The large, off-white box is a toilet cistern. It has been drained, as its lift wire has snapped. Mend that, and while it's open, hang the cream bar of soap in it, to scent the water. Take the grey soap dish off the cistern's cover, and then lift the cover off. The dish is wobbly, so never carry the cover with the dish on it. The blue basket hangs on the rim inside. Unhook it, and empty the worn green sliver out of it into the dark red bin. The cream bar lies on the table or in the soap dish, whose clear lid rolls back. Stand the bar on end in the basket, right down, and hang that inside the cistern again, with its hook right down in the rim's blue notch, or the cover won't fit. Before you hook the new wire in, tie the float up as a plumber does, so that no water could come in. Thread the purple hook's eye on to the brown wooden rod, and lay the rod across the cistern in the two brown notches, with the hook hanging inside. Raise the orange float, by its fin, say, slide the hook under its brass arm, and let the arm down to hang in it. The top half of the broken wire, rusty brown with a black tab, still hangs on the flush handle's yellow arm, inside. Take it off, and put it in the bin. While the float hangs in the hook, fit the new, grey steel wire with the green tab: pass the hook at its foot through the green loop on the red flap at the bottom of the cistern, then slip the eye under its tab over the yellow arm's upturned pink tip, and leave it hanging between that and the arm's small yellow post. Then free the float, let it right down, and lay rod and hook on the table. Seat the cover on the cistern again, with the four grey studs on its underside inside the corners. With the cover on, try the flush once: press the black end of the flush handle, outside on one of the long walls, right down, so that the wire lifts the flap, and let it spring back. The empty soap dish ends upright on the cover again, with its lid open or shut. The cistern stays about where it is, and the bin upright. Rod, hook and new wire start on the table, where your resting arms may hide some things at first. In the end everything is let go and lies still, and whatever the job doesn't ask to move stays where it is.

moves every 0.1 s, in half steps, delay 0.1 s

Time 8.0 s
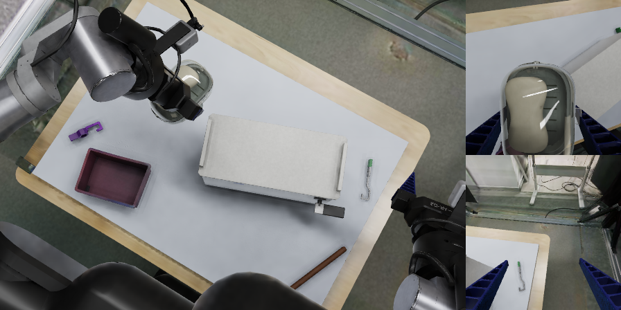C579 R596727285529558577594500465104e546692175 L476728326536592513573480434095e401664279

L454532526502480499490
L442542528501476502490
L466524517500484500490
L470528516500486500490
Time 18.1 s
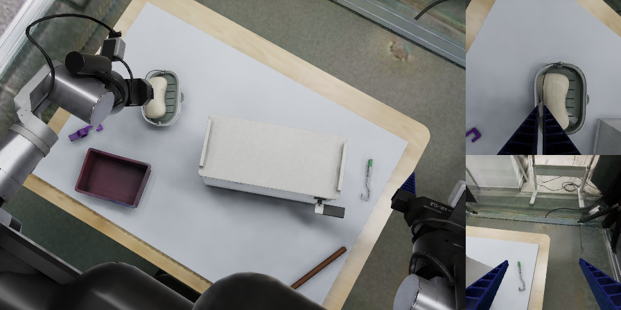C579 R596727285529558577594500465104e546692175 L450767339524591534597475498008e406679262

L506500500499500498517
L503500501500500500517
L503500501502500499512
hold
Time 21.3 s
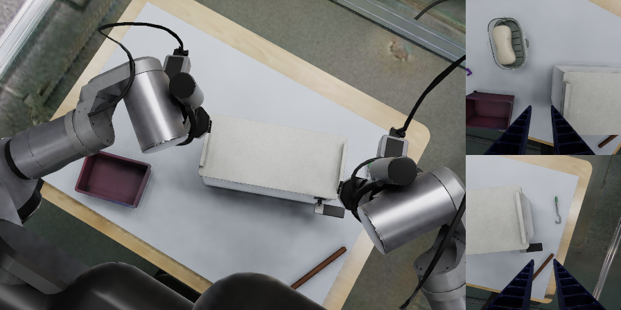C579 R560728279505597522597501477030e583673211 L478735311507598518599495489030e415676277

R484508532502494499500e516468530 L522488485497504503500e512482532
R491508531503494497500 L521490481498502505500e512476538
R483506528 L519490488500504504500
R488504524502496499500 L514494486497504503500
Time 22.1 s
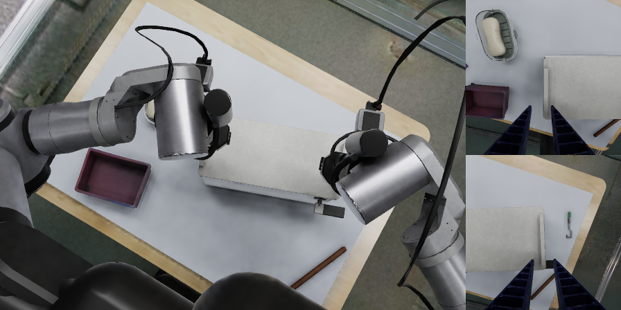C579 R554730290504597525599501483030e583667221 L485731305504599515599499485030e420671287

R492504512502498499500 L506498493e505476524
R492502512 L507498495e503468531
R493502509e505484513 L502498499499502503500
R498500505e508484510
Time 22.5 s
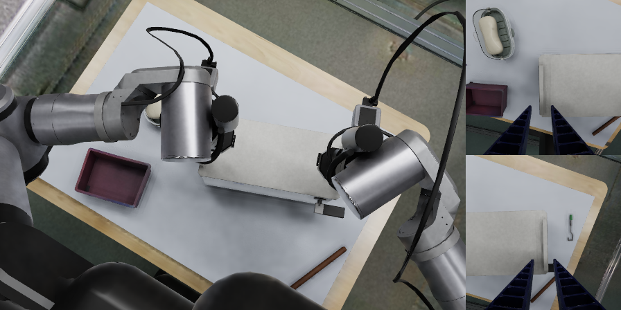C579 R552731292504597526599501484030e582666223 L486731304503599514599499485030e421667291

R507500502 Le501490508
Le500492506
L496500501
hold
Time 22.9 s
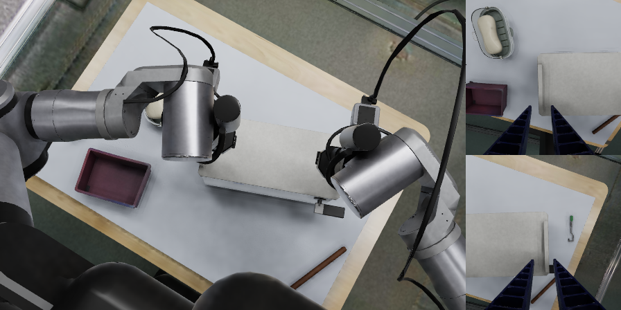C579 R553731293504597526599500484030e583664224 L487730304503599514599499484030e422666292

hold
R503518503 L498518505
R507534506 L497534508
R506536504 L496538506
R503530503 L497530503e502486512
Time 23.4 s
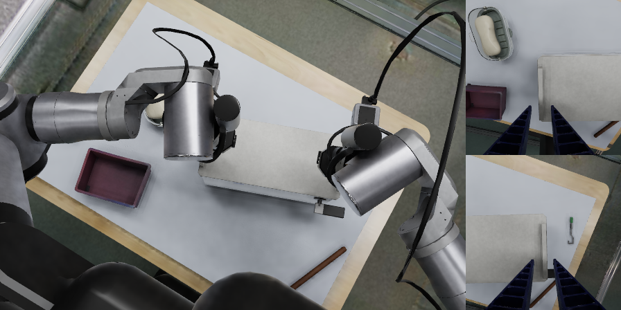C579 R554735294504596526599500484030e582665223 L487735305503599514599499484030e421666291

R501524502 L499524503e502482516
R500518500 L496516506499500503500
R499514503 L499514503
R499514503 L501512502
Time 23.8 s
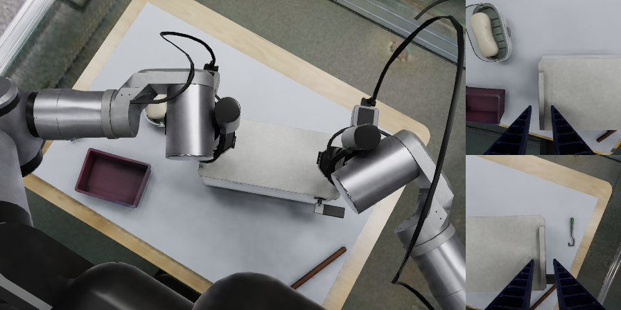C579 R555739294504596526599500484030e581666223 L486739305502599513599500484030e421665293

R498514501 L501514502
R498514501 L500514504e503492507
R497514503 L499514503e503492507
R498508501500500500470 L497508503501500502470
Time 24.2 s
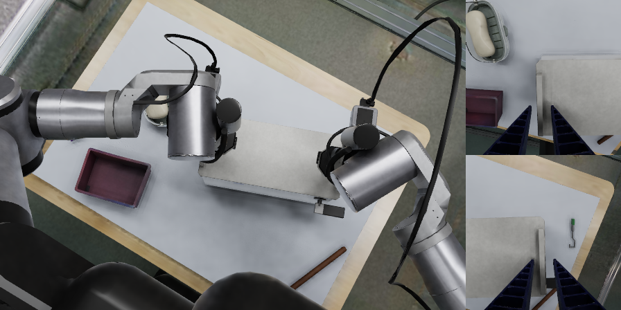C579 R555742295504596526599500484030e580667223 L487742306503599513599499484030e422665293

R497504499500500500470 L498504501501500502470
R497502499500500500485 L501500502500500500485
R500502500498500501492 L499500503500500500494
R500502500500500500492 L499500503500500500493
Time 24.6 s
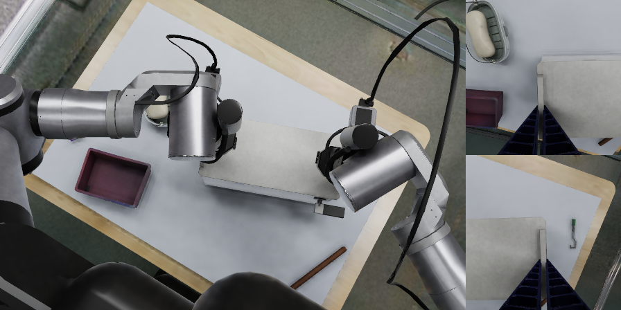C579 R555742295504596526599500484008e580667223 L487742306502599513599500484008e422665293

R499502498500500500492 L499500503500500500493
hold
hold
hold
hold
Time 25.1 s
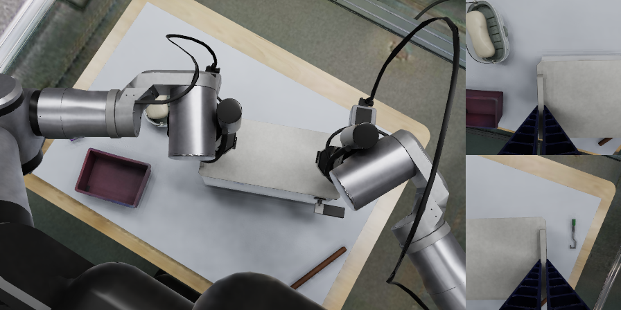C579 R555742295504596526599500484008e580667223 L487742306502599513599500484008e421664293

R492474486 L493474492
R484448476500502500492 L485448482501502502493
R475462458500504500492 L477462468502506499493
R469486448500506500492 L471488462502508499493
R463500437499504498492 L464500452500506500493
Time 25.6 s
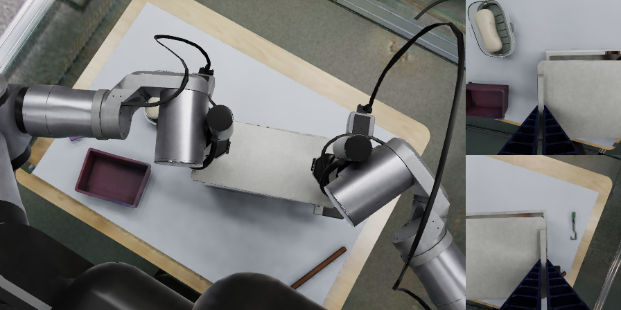C579 R550736289504597526598501481008e582667221 L483736301502599513598500482008e418661293

R475498458499502498492 L476500466e478484498
R475500456500504500492 L476500464500506500493e478482500
R469498446500506500492 L471498462501508502493
R463500437500504500492e507504485 L466500451498506501493
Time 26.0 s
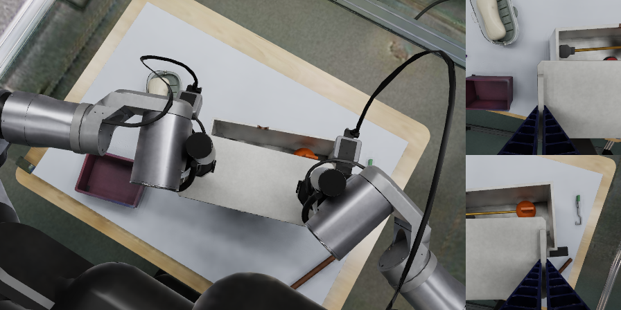C579 R544736278506597525597500477008e582670216 L477736293503599513598500478008e412659292

R474498459e511492496 L474500465500504500493
R474500459499502498492 L474502465500504500493
R469502448499506498492 L470504460502506499493
R461506438 L464506450501508502493
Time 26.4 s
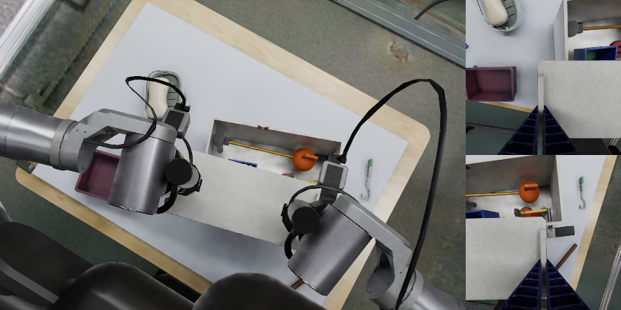C579 R538736268507596525596500474008e583671214 L471736286504599513597500475008e407658289

R474504454500502500492e504496499 L476504464
R477522462500502500492e504496500 L478520470498504501493
R477538462500502500492 L478538470500504500493
R471548451498504501492 L472548459
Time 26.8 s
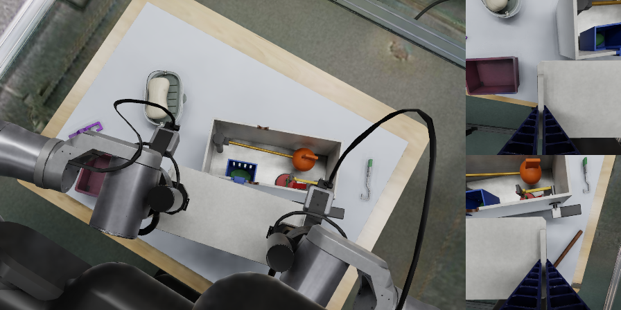C579 R532740259507596526596500471008e582673212 L466739278504599513596500471008e402658285

R482528469 L482530475
R488538481e497504499 L488540485500502500493
R491556488e494506496 L491558493
R490568480 L487570483
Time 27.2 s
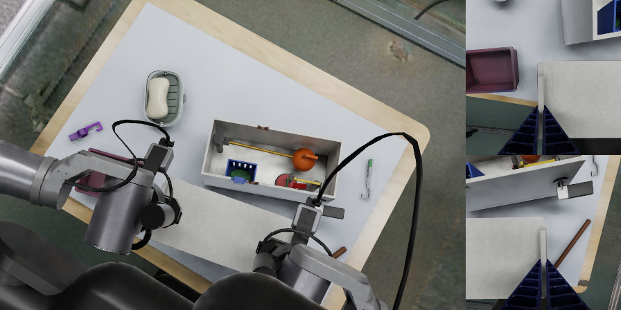C579 R528748253508596525595501469008e580676209 L463748274504599513595500469008e400660281

R493540488 L491540488
R497542493 L493542494
R500560500500502500492 L498560501
R498566494 L497566497499502503493
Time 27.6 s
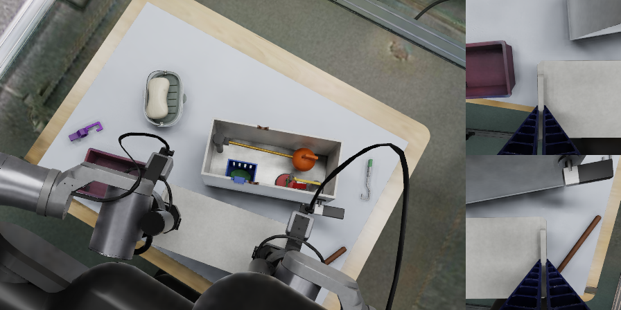C579 R527759251507596525595501469008e578678207 L462759272505599513595500469008e401664277

R499546496 L497546499
R500536500 L498536501
R501534502 L498534501
R500530500 L497532499e502516482
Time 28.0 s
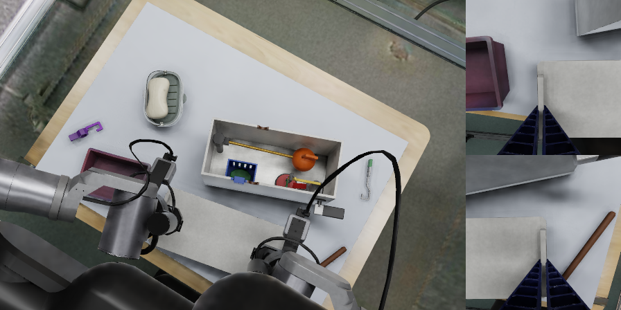C579 R527769251507597525595501468008e576681205 L462769272504599512595500468008e403669275

R502524499 L498526501e502514482
R500520500 L498520501
R501516502 L498516501
R500510500 L498510501
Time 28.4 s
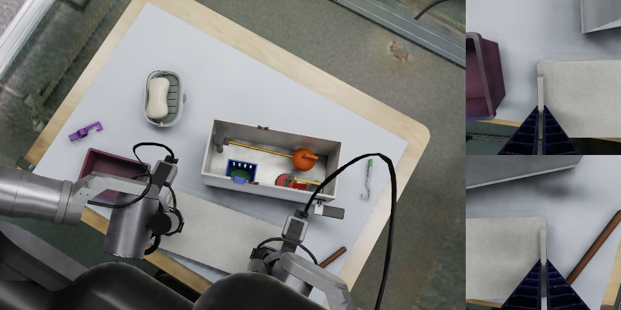C579 R527774250507597525595501468008e574682205 L462774272504599512595500468008e403671272

R500510500e491508493 L499510503
R500512500 L499512503
R500514500 L500514500
R503512501 L501512502
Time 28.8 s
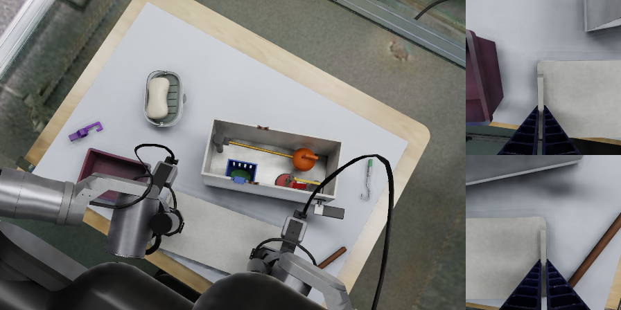C579 R527776250507597525595501469008e573683204 L462776272504599512595500468008e404672272

R501506502499500498522 L498506501500500500519
R501502502499500498522 L499502503502500499519
R501500502500500500516 L500502500502500499514
hold
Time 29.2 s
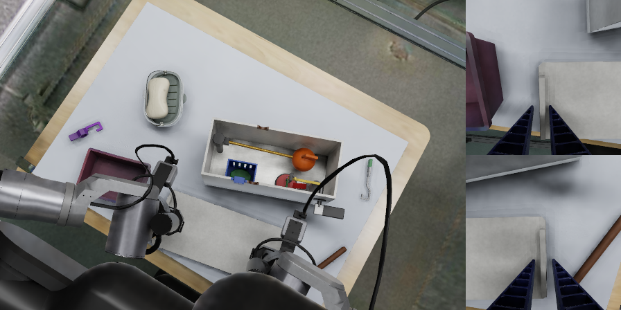C579 R527777250508597524595500468028e572683204 L461777272504599513595500468025e404673272

hold
hold
hold
hold
hold
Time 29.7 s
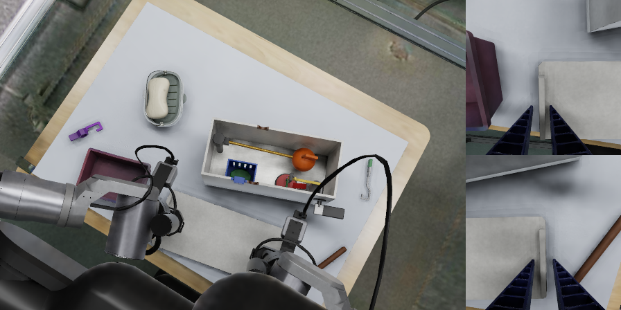C579 R527777250508597524595500468028e573683203 L461777272504599513595500468026e404672272

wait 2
R497458493499506503500 L500462504500502500540
R496416484498510505500 L500424506498504501540
R496418495498520511500 L506428526499514498540
R499438503495528515500 L508450542501522497540
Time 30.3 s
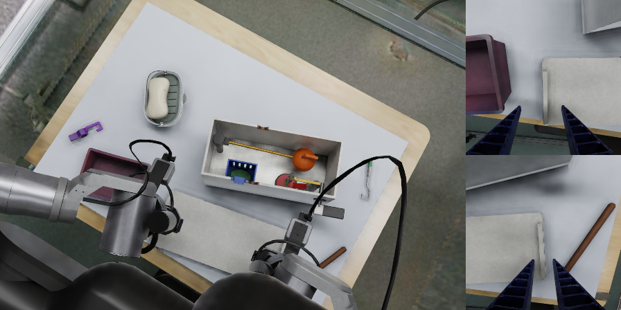C579 R527767248506597522593502463028e576681202 L461769273503599512594501466066e402668275

R506450504493532515500 L502468555502526499531
R504454505493532515500e510498481 L503474559500530500514
R507456506491532516500e507500480 L499478565501530502500
R506456504492532518500 L498480567503530501500
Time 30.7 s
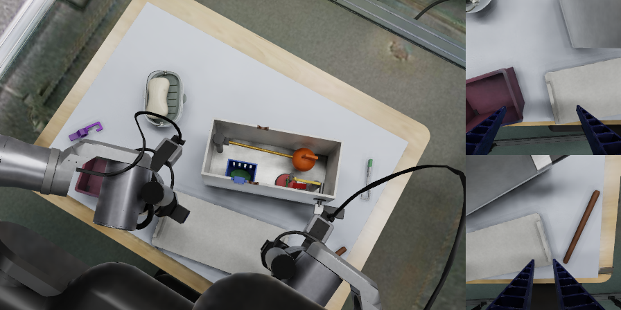C579 R527756249499599516581510443028e579680200 L461762283506599510585500447103e401660282

R509458507493532515500 L497480565502530499500e500468522
R505460507493532515500 L496482563502530499500e499470520
R502462512493532515500 L497482565503528501500
R501464515491532516500 L497482565501530502500
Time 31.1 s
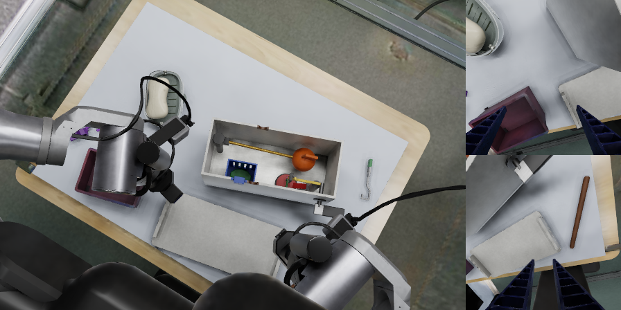C579 R528748250490599512564515425028e581679198 L460758295508599509570501429103e402653287

R497466520491532516500 L497484565500530500500
R494468524493532515500 L496484568502528499500
R487472528491530516500e503494518 L495488566503528501500
R482476532491530516500e501494525 L496490563501530502500
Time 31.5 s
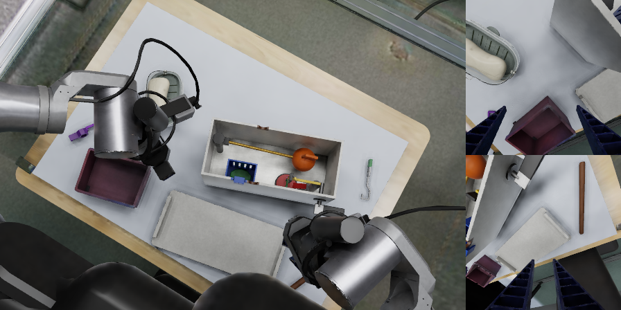C579 R527740254480598509543517411028e581679199 L460755308510599507552500415103e403647292

R479482546492532514500 L496492563500530500500
R472484551491532516500 L495492566500528500500
R468490557491530516500 L494496562501526502500
R465496560493530515500 L498500561502526499500
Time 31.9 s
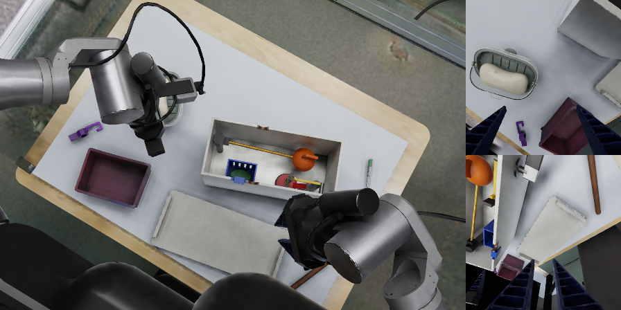C579 R522736264471595508520515403028e579679204 L459754320510599504531500405103e406645295

R474498540495520510500 L500502539500516500500
R476500539495518508500 L497504537500514500500
R471500547494520511500e479498534 L501506536499520498500
R470498546495518510500 L496504540502516499500
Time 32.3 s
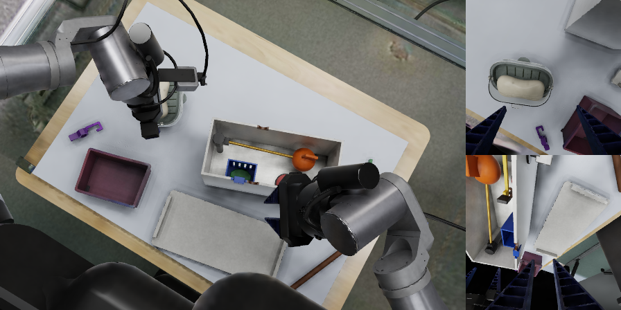C579 R515736275463592510501511401028e573680210 L458755330511599501513500401103e410647297

R486502525497510503500 L500500523500508500500
R486502520497510503500 L501500519500506500500
R485502523496512506500 L502502521500510500500
R485500523498510505500 L502504521500508500500
